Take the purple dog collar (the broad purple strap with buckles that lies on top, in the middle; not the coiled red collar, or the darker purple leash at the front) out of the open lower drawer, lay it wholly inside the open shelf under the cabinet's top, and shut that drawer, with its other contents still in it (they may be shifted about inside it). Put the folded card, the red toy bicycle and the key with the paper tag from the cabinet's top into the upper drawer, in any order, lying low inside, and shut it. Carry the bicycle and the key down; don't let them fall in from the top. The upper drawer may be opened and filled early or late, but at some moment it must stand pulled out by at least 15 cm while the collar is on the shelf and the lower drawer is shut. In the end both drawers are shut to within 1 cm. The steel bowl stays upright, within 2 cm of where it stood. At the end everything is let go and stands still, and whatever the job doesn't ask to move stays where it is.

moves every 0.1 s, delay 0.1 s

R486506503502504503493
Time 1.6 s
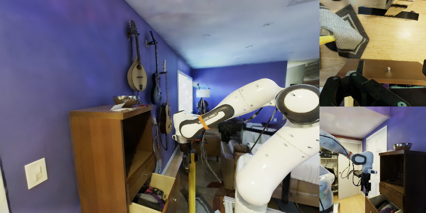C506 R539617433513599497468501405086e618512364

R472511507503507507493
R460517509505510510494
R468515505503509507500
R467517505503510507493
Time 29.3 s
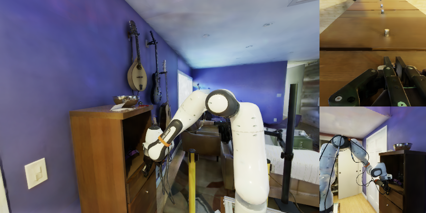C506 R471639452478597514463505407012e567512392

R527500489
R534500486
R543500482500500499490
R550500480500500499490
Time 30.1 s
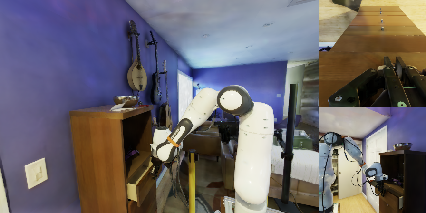C506 R487639446481597513463505407012e577508385

R550500480
R549499480
R547499481499501499490
R537499485
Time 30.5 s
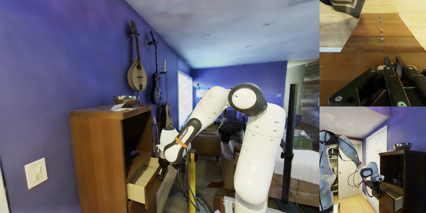C506 R498639441483598512463505407012e585507379

R532499487
R527499489
R524499490
R522499491
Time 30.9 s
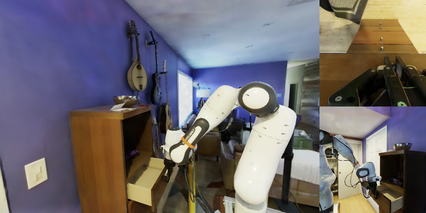C506 R506639438485598512463505407012e591506375

R520499492500500501490
R518499493
R516499493
R515499494
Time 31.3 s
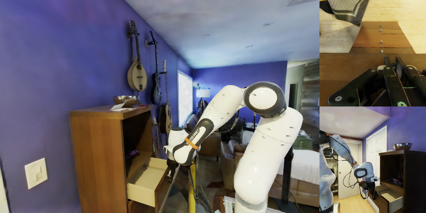C506 R511639436485598512463506407012e595507372

R515499494500500501490
R512499495
R509499496
R507499497
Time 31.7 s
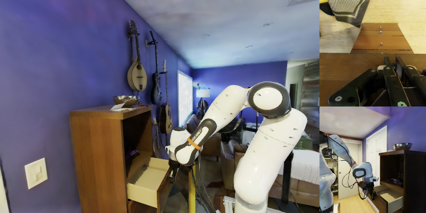C506 R513639435486598512463506407012e597507370

R505499498
R504499498
R502499499
hold
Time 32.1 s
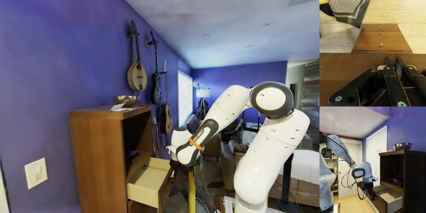C506 R515639435485598512463506407012e599507369

R498499500500500501522
R497499501500500501522
R497499501500500501522
R495498501500501501514
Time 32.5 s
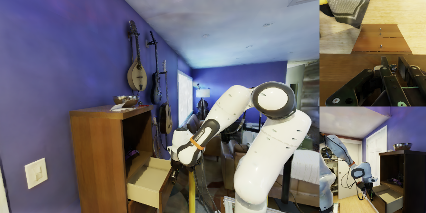C506 R516639434485598511463505407025e600507369

R495498501500500501505
R495498501
R495498502
R496498503
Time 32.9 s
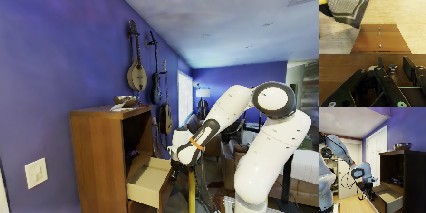C506 R516639434485598511463505407034e600507369

R497499503
R498500502
R498500502
R498500502
R498500502
R498500502
R498500502
R498500502
R498501501
hold
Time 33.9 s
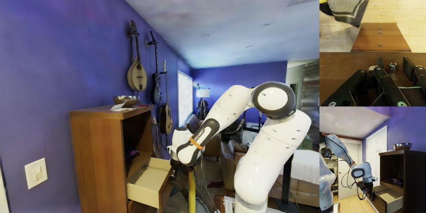C506 R515638435484598511463505407034e600507369

hold
hold
hold
hold
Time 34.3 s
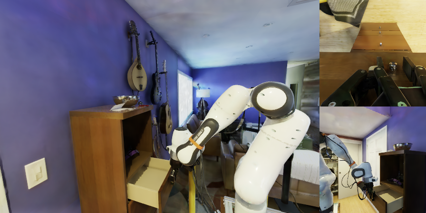C506 R514638435484598511463505407034e600507369

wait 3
R504477498
R508455496
R510433495
R512417493502499500500
R507413492505494501500
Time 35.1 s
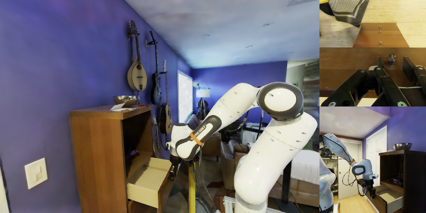C506 R514629435485598511463505407034e605509365

R501415490508489501500
R494423490511484501500
R491430491513481500500
R488436493515479498500
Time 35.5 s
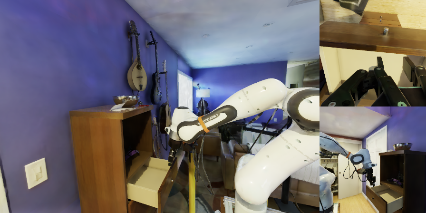C506 R510604434478596516473510404034e619514356

R487438495515479498500
R486438496516479497500
R486438497516480497500
R486438497516480497495
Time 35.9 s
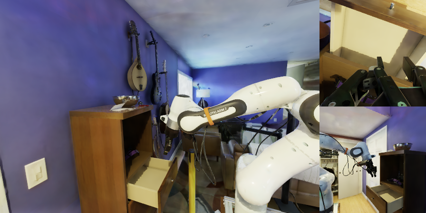C506 R503585432470592524494524403034e624516355

R486438497516480497495
R486438497516480498500
R485438498516480498500
R485439498516480497500
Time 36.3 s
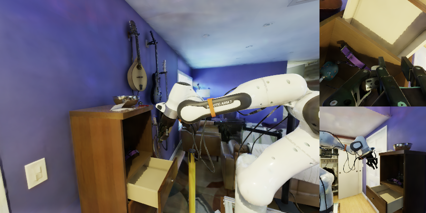C506 R495566431462587531514539409029e626517356

R485439499515480497500
R484439500515480497500
R482440502515480497500
R480441503515480497500
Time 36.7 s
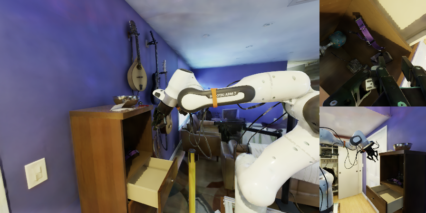C506 R488547428452581535531553421029e627517359

R477443504515480497500
R473448506514482497500
R469453509514483497500
R463461513513485498500
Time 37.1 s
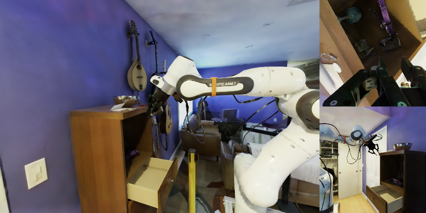C506 R480529428443575535545564437029e624515364

R457466516512486498500
R453472518511487499500
R451477520510488499500
R460484517508492498500
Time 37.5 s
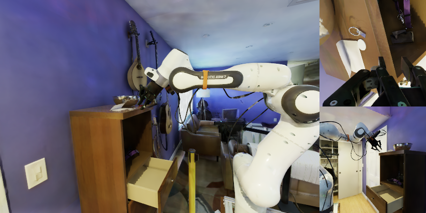C506 R469518430437570533553570452029e617511369

R462486516507493498500
R464486515507493499500
R466486514507493500500
R475490511505495500500
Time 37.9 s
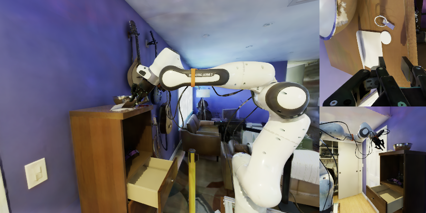C506 R458514433435568533557573462029e608508374

R478492509503496499500
R481493507503496499500
R483493507502496499500
R484494506502496500500
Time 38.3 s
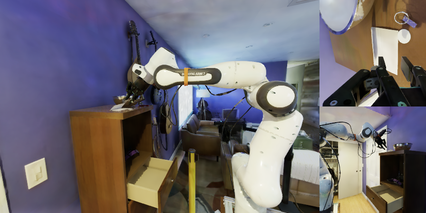C506 R452511436433567532558574468029e602507376

R486496506502497500500
R487497505
R488497505501498499500
R489497504501498499500
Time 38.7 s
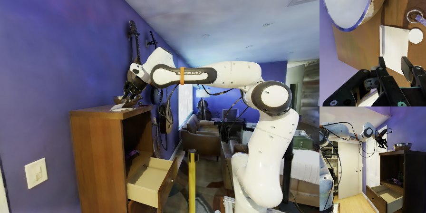C506 R448510437432566532559575471029e599507377

R490497505
R493499504
R495500503
R497501502
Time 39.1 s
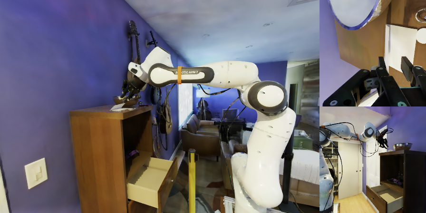C506 R446509437431565531559576472029e596507378

R499501502
R500502501
R500502501
R500502501
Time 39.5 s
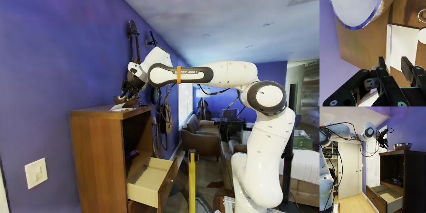C506 R445508438431565531559576473029e596507378

R500502501
hold
hold
hold
